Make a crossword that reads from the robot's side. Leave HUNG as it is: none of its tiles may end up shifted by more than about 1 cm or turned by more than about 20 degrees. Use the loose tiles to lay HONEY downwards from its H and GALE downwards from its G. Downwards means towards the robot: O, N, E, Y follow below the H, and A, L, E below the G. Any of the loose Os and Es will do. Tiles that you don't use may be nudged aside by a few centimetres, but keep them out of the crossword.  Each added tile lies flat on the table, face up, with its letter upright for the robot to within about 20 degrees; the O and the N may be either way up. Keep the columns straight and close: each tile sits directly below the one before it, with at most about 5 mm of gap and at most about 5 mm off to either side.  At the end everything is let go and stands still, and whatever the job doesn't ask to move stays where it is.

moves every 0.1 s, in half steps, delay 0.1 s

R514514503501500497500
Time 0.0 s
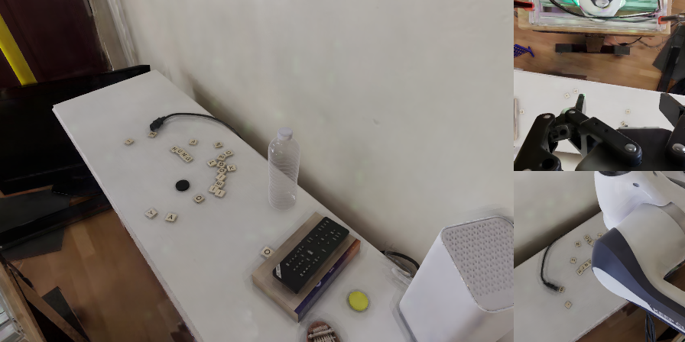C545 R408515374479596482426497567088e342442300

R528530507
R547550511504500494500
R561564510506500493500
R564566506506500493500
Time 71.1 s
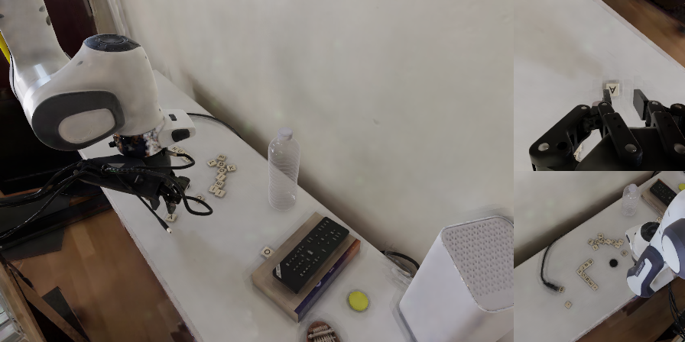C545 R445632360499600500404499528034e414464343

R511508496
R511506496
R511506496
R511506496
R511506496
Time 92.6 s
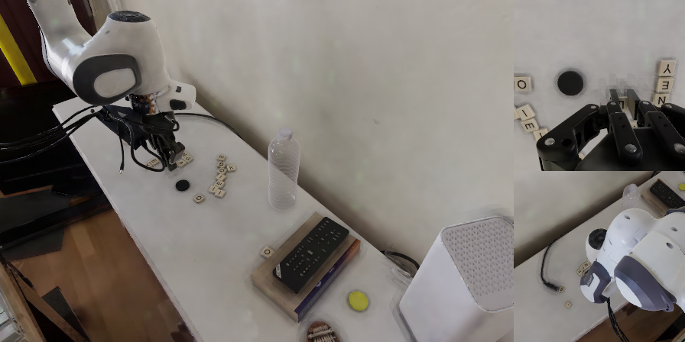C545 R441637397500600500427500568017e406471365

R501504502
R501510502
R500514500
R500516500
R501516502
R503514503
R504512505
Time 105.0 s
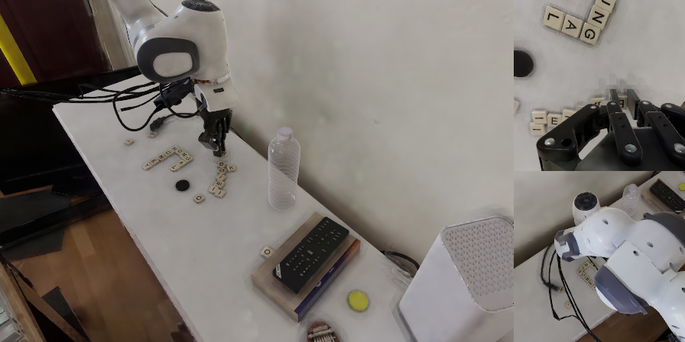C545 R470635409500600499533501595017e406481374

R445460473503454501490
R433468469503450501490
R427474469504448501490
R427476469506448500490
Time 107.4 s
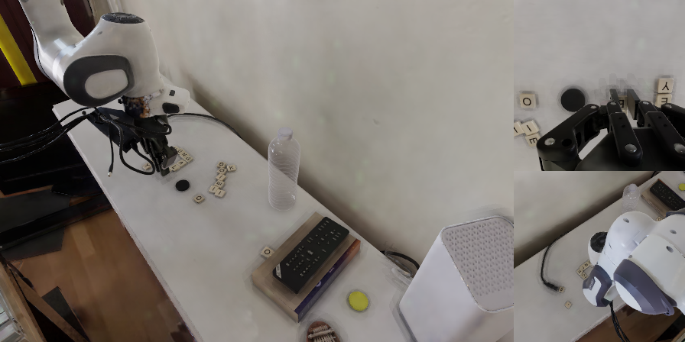C545 R437637392498600496427501569017e405470365

R502496510508498497490
R502494510508498497490
R502494510508498497490
R500494506506498498490
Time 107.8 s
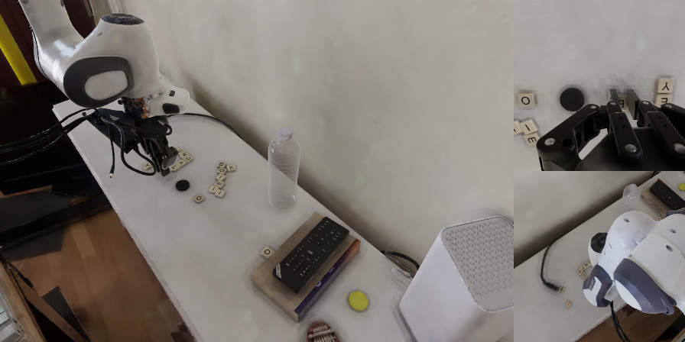C545 R437637393499600498427501568017e405470365

R500496500
R499496498
R497496499
R498496501
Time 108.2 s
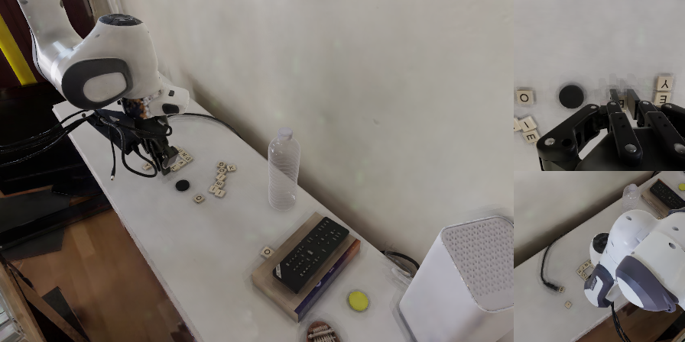C545 R437637393500600500427500568017e406470364

R498496501
hold
hold
hold
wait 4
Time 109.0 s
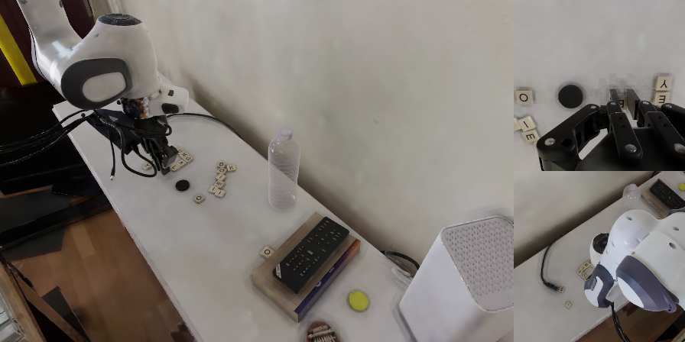C545 R437636394500600500426500568017e406470364

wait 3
R500506500
R500512500
R500516500
R500518500
R500520500
R501522502
R503522501
R503522503
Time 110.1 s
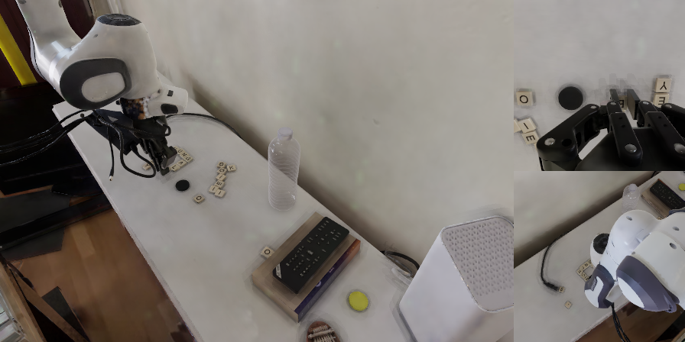C545 R437637393499600499426500568017e406470364

R504520505
R506520504
R507520506
R507520506
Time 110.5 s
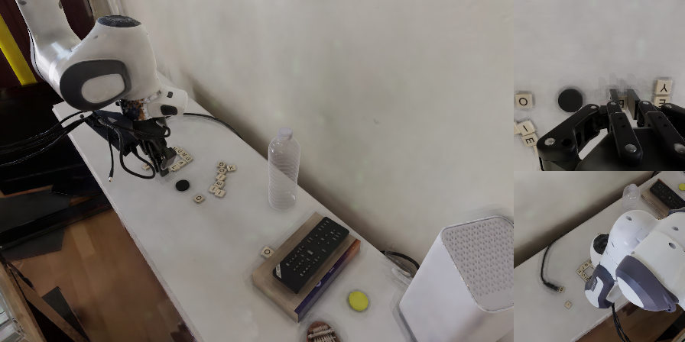C545 R436637393499600499426500568017e406471364

R507518506
R506514504
R504508505
R503502503
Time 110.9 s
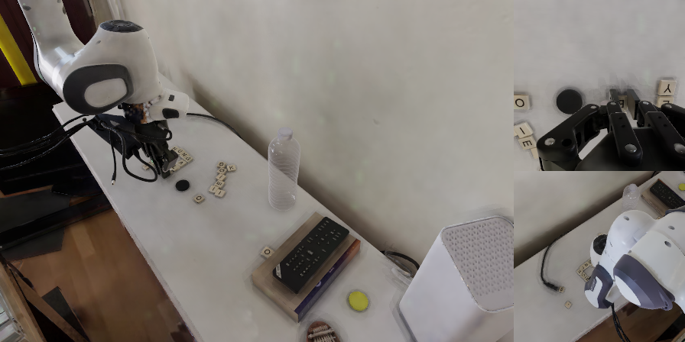C545 R437639393500600500426500568017e407472365

hold
hold
hold
hold
R499500498500502500540
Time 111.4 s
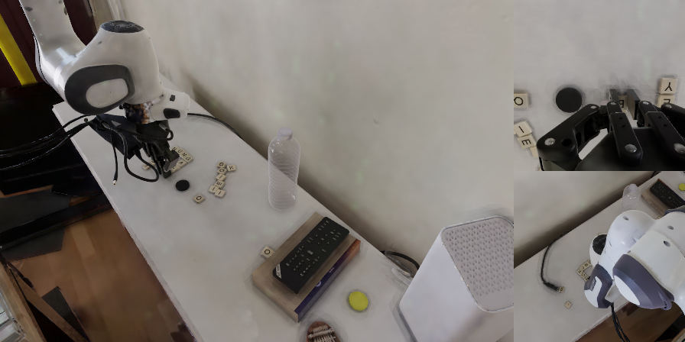C545 R437639394500600500426500568017e407473365

R499500498500502500540
R499500498500502500540
R499498498500502500534
R500498500500502500524
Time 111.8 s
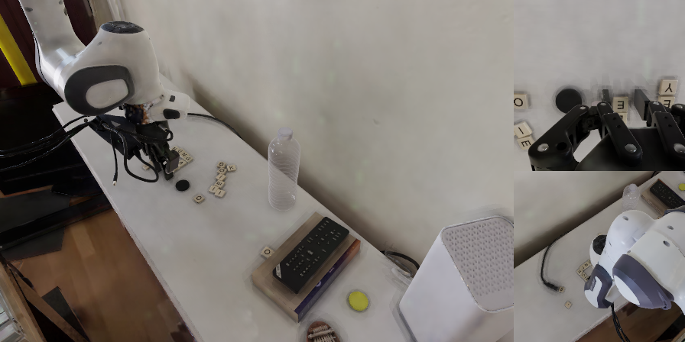C545 R437640393500600500426500568045e407473365

R500496500500502500516
R500496500500502500506
hold
hold
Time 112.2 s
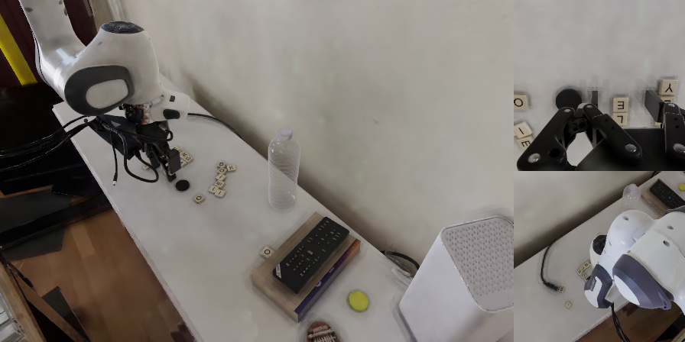C545 R437640393500600499427500568060e407473365

hold
hold
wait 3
R500464500
R500432500
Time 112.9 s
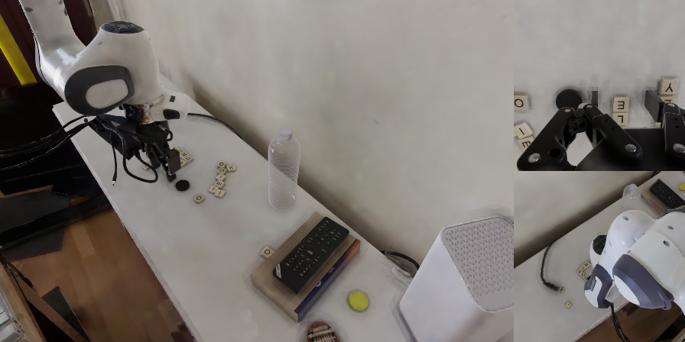C545 R438639394500600500427500568060e406471364

R497396497
R491370493
R495370508
R498378524
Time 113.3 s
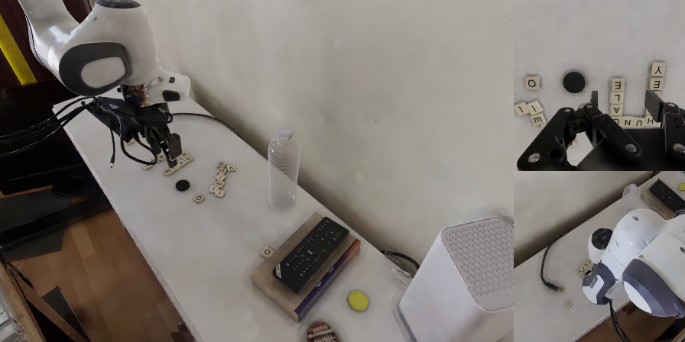C545 R440625396501600501427500568060e401463360

R499410532
R501444532
R503470525
R505486519
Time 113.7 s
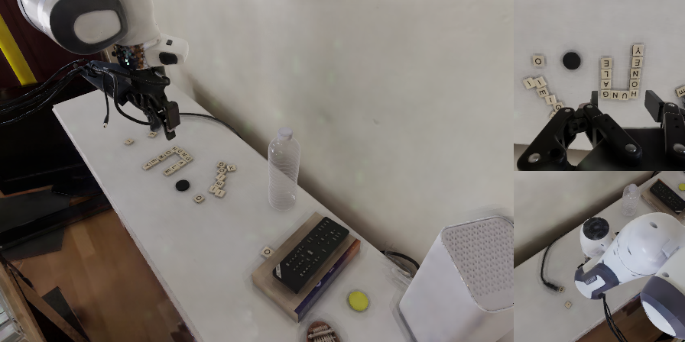C545 R441613402501600501427500568060e394455355

R507494514
R507498514
R507500514
R507504514
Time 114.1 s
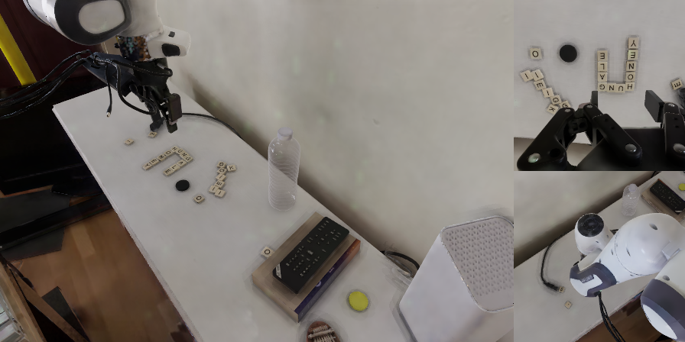C545 R442611405501600501427500568060e393455355

R507506512
R505510509
R505512507
R503512503
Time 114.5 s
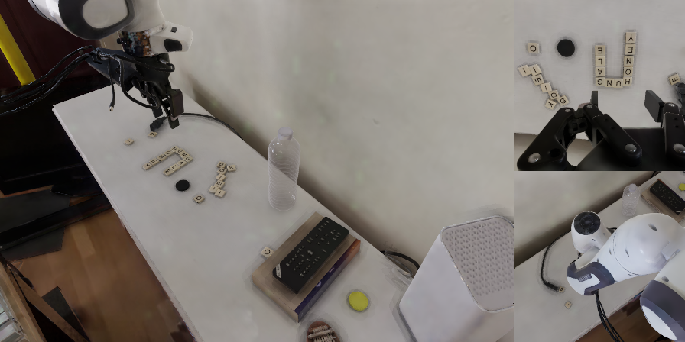C545 R442611407501600501427500569060e393455356

R503512501
R502512499
R502512499
R501512497
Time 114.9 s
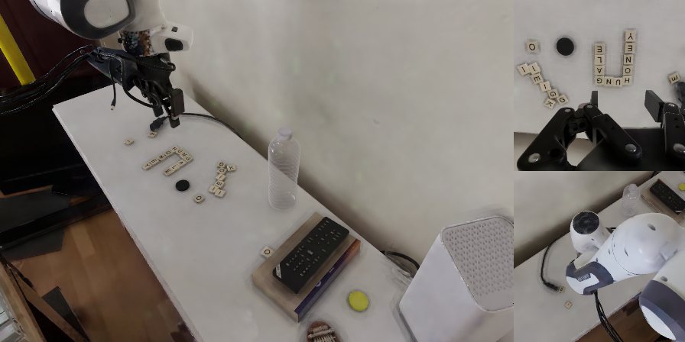C545 R442611407501600501427500569060e393455356

R502510499
R502508499
R502504499
hold
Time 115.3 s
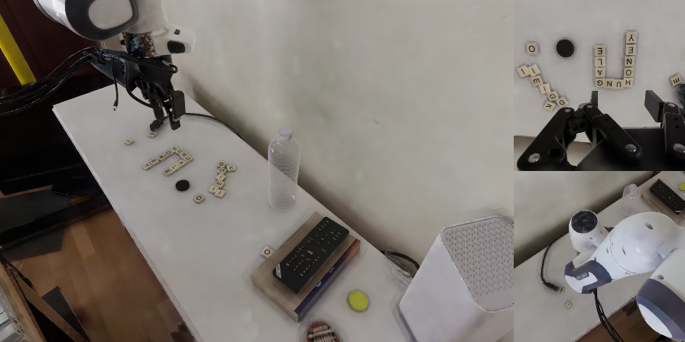C545 R443612407499600500427500569060e394456357

hold
hold
hold
hold
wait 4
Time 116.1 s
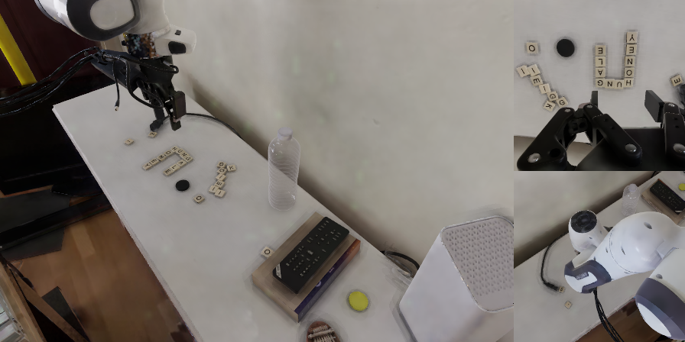C545 R443612407500600499427500568060e394457357

hold
hold
hold
hold
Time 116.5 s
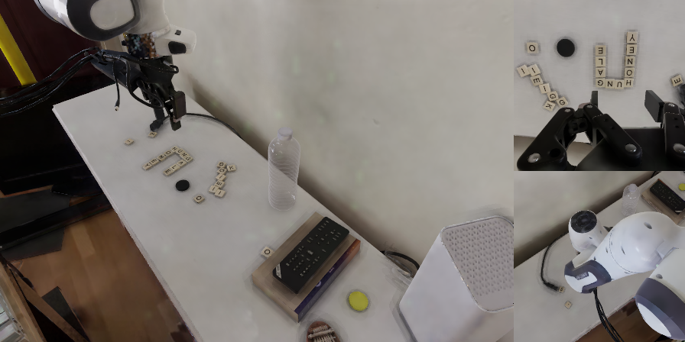C545 R443612407500600499427500568060e394457357

hold
hold
hold
hold
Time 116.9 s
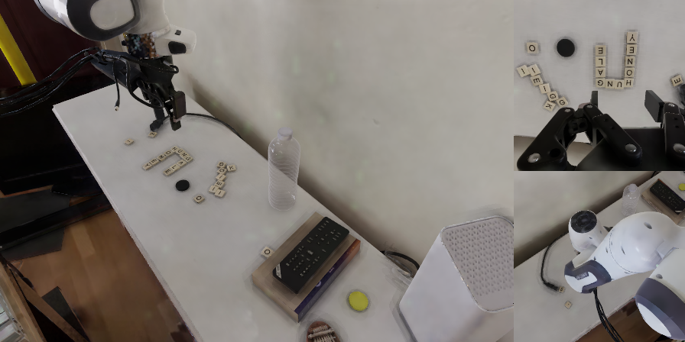C545 R443612407500600499427500568060e394457357

done
